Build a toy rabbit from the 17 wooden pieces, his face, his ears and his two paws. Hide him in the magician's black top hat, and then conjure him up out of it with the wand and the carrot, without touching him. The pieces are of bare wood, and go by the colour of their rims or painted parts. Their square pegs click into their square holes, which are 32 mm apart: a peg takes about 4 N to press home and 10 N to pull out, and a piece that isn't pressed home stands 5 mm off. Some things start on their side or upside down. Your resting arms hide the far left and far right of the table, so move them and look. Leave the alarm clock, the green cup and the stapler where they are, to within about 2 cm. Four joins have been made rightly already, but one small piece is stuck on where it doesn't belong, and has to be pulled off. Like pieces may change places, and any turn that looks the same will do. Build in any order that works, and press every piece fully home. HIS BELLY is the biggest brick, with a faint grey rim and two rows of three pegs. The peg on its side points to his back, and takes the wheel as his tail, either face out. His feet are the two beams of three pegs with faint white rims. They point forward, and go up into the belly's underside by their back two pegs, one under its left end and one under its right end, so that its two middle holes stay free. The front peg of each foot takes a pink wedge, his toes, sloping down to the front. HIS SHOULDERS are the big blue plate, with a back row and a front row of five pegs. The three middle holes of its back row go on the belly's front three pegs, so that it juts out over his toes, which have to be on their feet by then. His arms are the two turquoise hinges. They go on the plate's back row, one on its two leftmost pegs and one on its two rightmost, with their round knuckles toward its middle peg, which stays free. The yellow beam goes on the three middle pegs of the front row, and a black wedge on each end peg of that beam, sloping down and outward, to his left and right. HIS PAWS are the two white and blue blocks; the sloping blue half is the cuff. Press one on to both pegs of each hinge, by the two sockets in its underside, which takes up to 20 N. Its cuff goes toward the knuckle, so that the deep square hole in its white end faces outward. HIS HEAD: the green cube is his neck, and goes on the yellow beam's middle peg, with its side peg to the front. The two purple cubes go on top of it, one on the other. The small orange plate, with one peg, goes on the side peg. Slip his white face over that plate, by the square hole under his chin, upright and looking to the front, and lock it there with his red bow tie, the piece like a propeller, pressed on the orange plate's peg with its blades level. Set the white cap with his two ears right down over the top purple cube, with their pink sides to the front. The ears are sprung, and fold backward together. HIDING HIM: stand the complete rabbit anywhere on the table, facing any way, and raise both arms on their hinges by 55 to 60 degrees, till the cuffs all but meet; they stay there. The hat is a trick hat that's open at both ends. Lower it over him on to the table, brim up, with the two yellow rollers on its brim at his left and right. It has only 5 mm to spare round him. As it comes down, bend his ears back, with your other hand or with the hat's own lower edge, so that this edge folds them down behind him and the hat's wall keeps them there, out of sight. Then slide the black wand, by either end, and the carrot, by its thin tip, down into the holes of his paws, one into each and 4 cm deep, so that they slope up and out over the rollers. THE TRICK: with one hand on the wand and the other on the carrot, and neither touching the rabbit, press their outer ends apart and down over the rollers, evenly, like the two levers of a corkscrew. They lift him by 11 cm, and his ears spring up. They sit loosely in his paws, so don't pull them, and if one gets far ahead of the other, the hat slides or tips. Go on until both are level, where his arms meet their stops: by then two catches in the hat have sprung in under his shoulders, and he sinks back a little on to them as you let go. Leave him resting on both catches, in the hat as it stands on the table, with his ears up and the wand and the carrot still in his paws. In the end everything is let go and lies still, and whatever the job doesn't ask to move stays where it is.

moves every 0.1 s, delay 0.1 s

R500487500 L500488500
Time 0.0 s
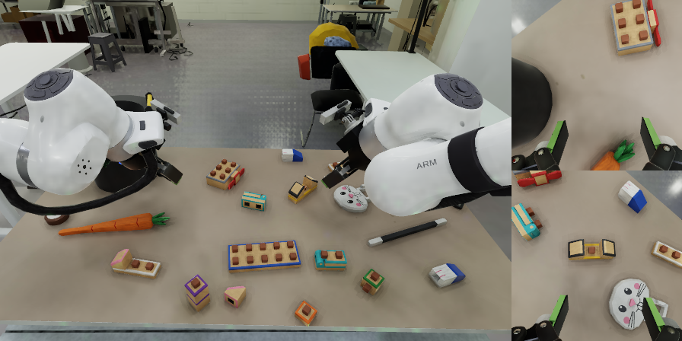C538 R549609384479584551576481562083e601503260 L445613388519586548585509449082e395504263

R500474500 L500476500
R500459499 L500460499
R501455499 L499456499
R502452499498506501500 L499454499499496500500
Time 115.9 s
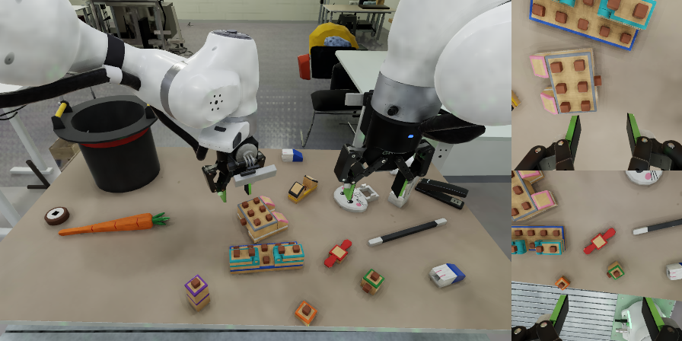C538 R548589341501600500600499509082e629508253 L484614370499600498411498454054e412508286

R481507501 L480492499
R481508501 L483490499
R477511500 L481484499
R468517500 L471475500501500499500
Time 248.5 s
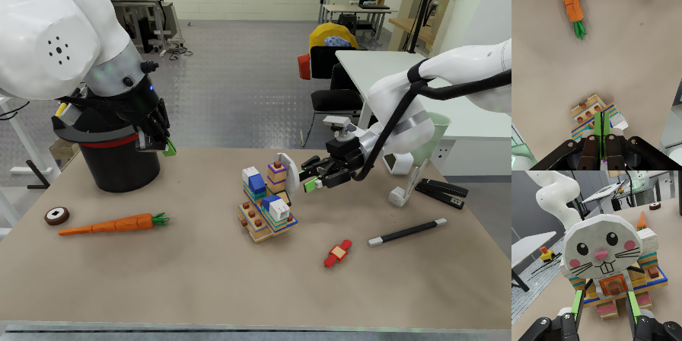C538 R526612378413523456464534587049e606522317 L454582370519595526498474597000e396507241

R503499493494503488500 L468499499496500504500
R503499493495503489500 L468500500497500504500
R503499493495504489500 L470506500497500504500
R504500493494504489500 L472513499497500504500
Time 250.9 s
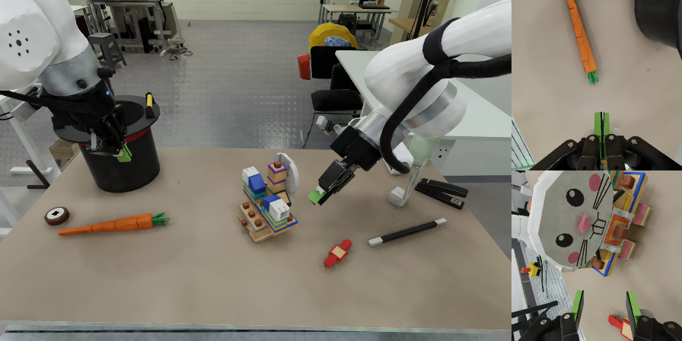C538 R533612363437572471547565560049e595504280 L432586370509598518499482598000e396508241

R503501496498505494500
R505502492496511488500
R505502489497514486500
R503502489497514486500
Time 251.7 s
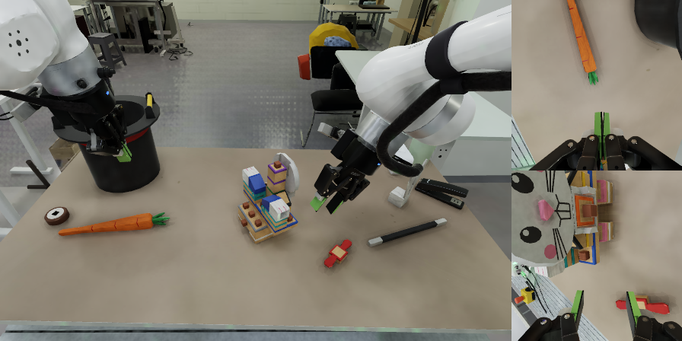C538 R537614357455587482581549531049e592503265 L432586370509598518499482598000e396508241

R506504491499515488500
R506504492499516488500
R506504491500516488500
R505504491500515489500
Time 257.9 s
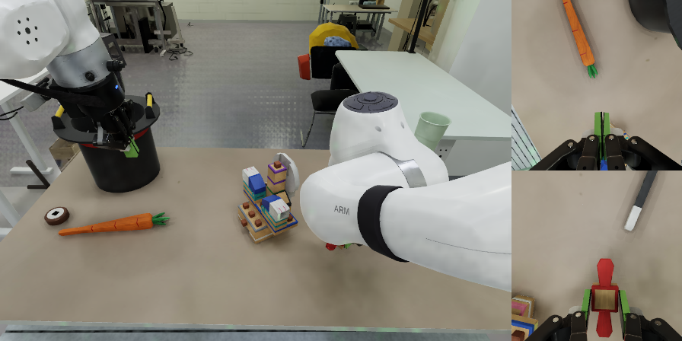C538 R547623349509599509560502420031e572514236 L440581370508598516511483598000e397507244

R495494504494508507490 L524486503499509503500
R495494503494508507490 L527490502499510503500
R496493505493508507490 L530491503499511503500
R496493506492508507490 L533492504499511503500
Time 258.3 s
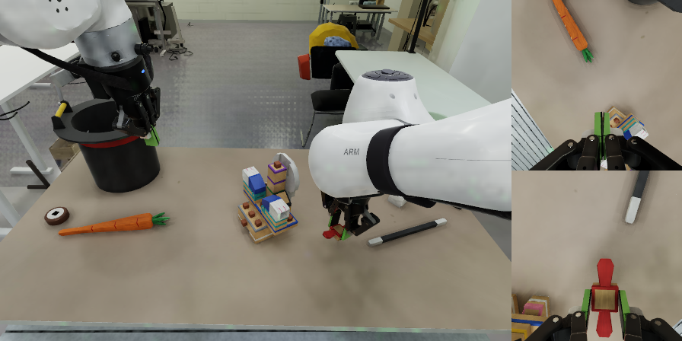C538 R545621351499600500550500413031e574510244 L452576371507599513528485595000e398505251

R496494506492508507490 L532494504499511503500
R495495506492508507490 L533495502499511503500
R495495506493508507490 L532496503499510503500
R495494508492508506490 L532496503498511503500
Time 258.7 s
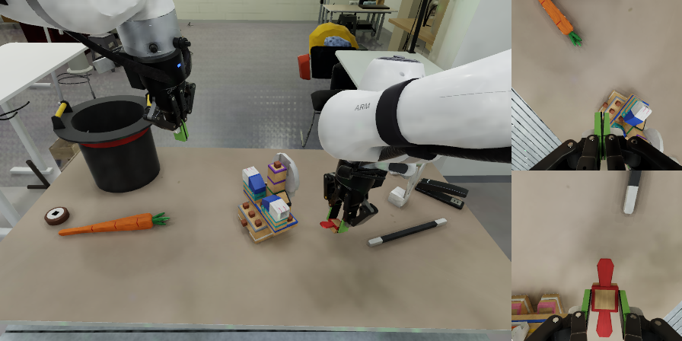C538 R544619353488599489539495408031e577507253 L467574372505599511544488589000e401504260

R495495507491508506490 L533497504498512503500
R495495507491508506490 L533498504499511502500
R496496508492508506490 L533498504499510502500
R494496507491508506490 L532498503498511502500
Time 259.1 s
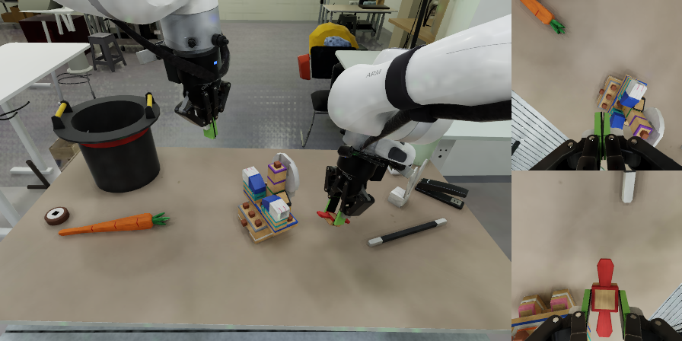C538 R543617357478595480528486405031e581505263 L481574373504600508559491581000e406505271

R494496507491508505490 L533499503498511503500
R495496509491507505490 L533502504499511502500
R496496509491507505490 L534503503499511502500
R495496508490507505490 L532503503498511502500
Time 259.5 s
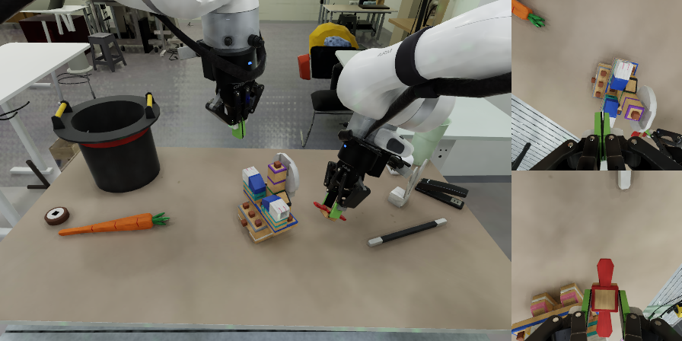C538 R540616360467590471518476405031e587504274 L495575374503600505572495569000e411507282

R496496508490507504490 L531507504498511502500
R496496508490507504490 L531511504499511502500
R496497508490507504490 L530514503499511502500
R496497509489507504490 L522521502499510502500
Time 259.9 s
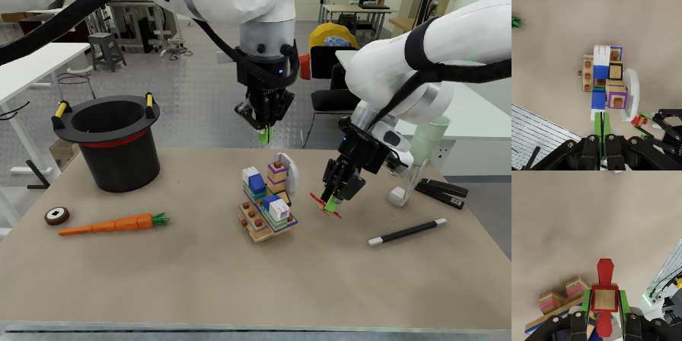C538 R539615363458582462510463408031e595505285 L509580374501600502583499556000e417511292

R496497510488506504490 L513528503499509501500
R496497509490505503490 L508528502499507500500
R496497510488507503490 L505513500500503500500
R494496511485508504490
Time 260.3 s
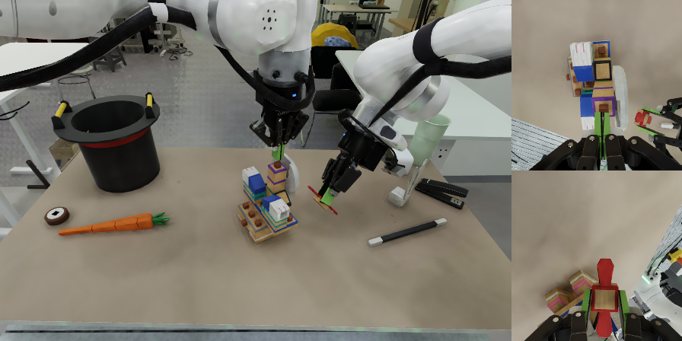C538 R538614367450573454503448415031e604510297 L513590375500600499588501548000e420514297

R493495513482508505490 L499495500
R495497515482508504490
R494497513483506503490
R493496513483506503490
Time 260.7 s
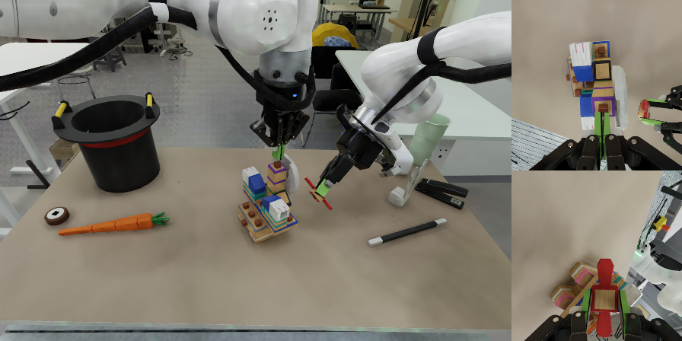C538 R535613372439556444497428431031e613518311 L513589375500600500588501548000e420514297

R494497514482506503490
R495498515482506504490
R493499514482505503490
R493500514482504503490
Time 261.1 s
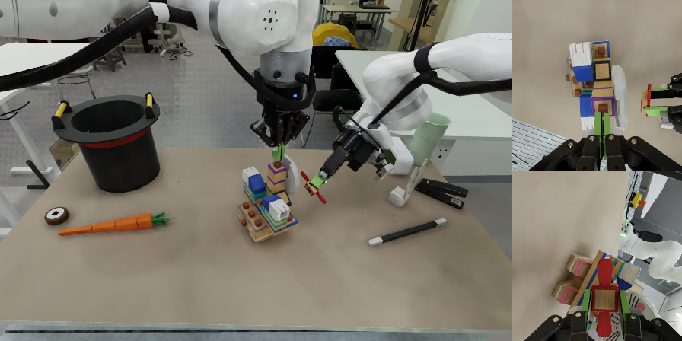C538 R533613377432537437496412453031e618530323 L513589375500600500588500548000e420514297

R494502513481503503490
R495503513481503503490
R493504512481502502490e497533523
R492503511482502502490
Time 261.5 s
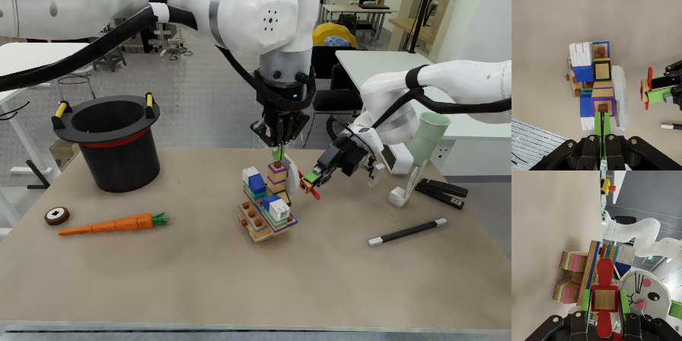C538 R531615382428515433497402480031e620542332 L513589375500600500588500548000e420514297

R494501507490501502490
R495499501495500501490
R495495497496500500490
R492496496495500501490
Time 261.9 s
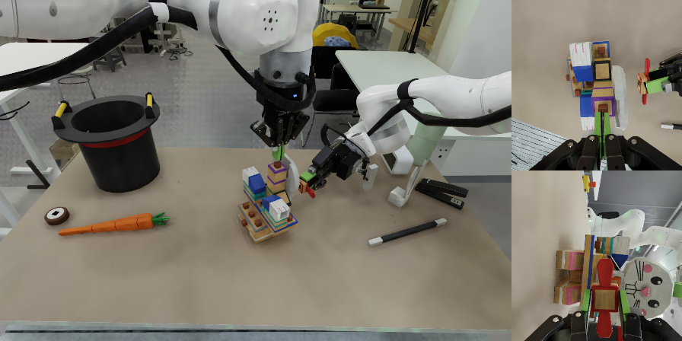C538 R528615383427507432499400492031e619549336 L513589375500600500588500548000e420514297

R492500497495501501490
R494499498495501501490
R493498498496500501490
R494497498497500501490
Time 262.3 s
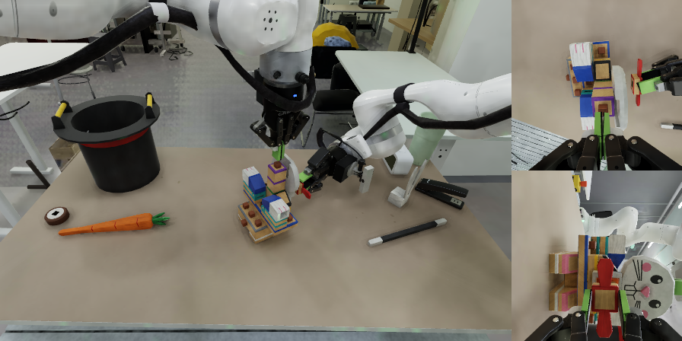C538 R525616381427502432499400498031e619550337 L513589375500600500588500548000e420514297

R497498500
R500498502
R501498501
hold
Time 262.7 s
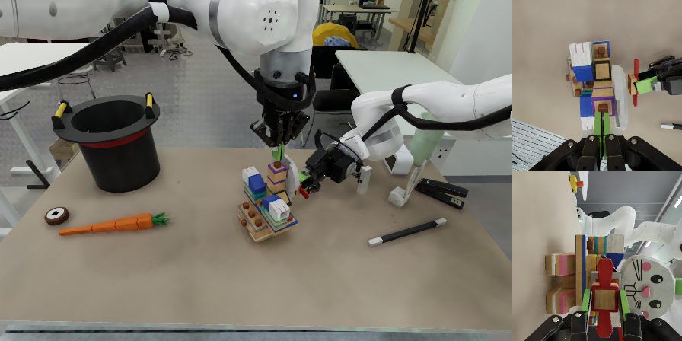C538 R525616381427500432500400500031e618551337 L513589375500600500588500548000e420514297

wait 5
R499500500 L501503500
R499499500 L501506500
L501508500
L501508501
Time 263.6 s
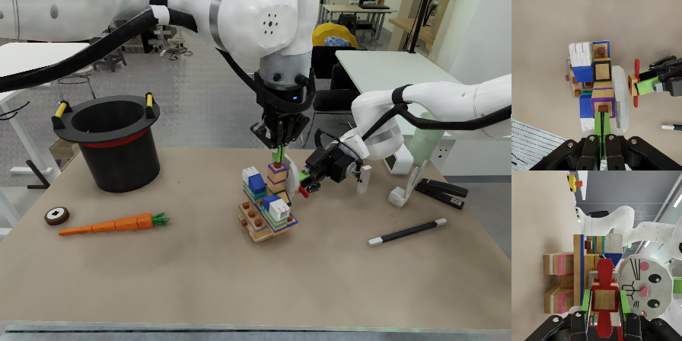C538 R524615381427500432500400500031e618551337 L513591375500600500588500548000e420514297

R499500500 L500508500
R499500499 L499508499499500501500
R498500499 L498509499
R498500499 L497511498498500502500
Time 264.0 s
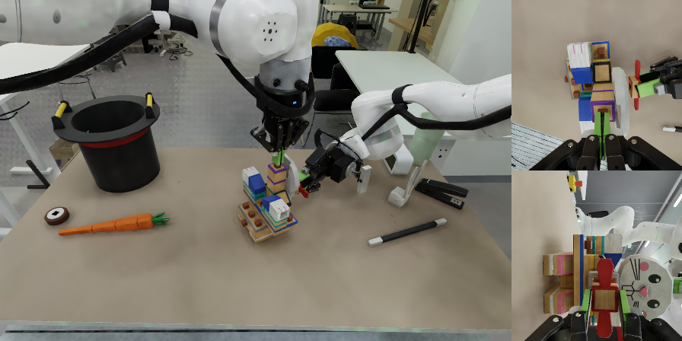C538 R524615381427500432500400500031e618551337 L513592375500600500588500548000e420514297

L497514498497500502500
L497514497497500502500
R498500500 L497514497
R498500499 L497514497
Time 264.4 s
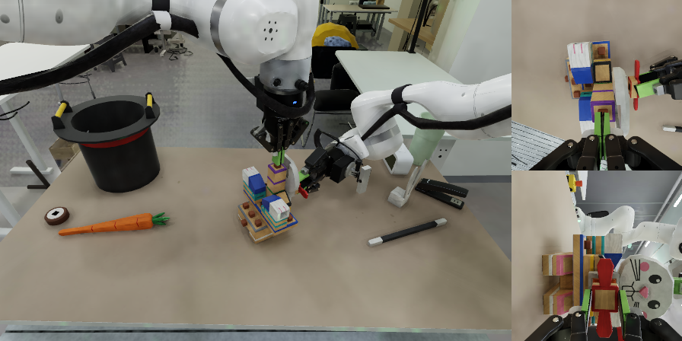C538 R524615381427500432500400500031e618550337 L513592375499600499588501548000e421514298

R498500499 L497514497
R498501499 L497514497
R498500499 L497514497
R497500499 L497514497
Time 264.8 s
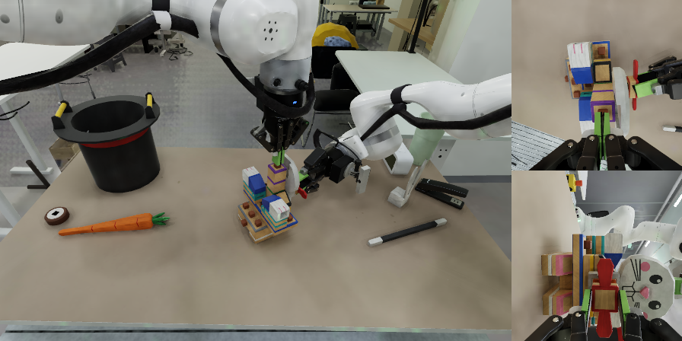C538 R523615380427500432500400500031e618550337 L513592375499600499588501548000e421514298

R497500499 L497514497
R497500498 L497514497
R498500499 L497514497
L497514497
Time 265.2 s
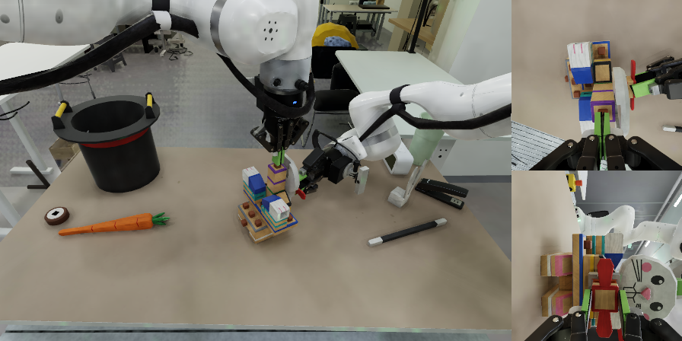C538 R522615380427500432500400500031e618550337 L513592375499600499588501548000e421514298

L497514497
L497514497
L497514497
L497514497
L497514497
L497514497
L497514497
L497514497
L497514497
L497514497
L497514497
R497500498 L497514497
R495500497500499499490 L496514497
R493499495 L497514497
R493499495 L497514497
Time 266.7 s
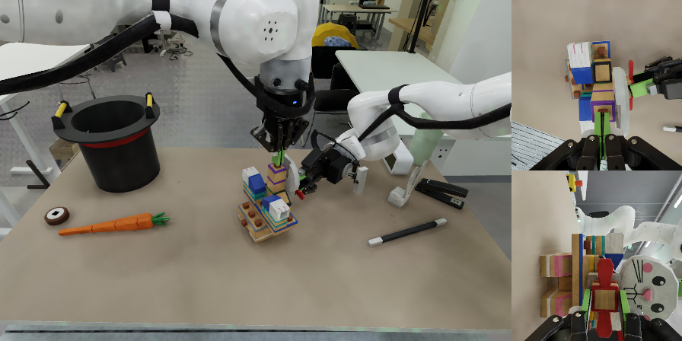C538 R521615379427500431500400500031e617550337 L513592375499600499588501548000e421514298

R493499495 L497514497
R493499495500499500490 L497514497
R493499494 L497514498
R492498493500498501490 L497514498
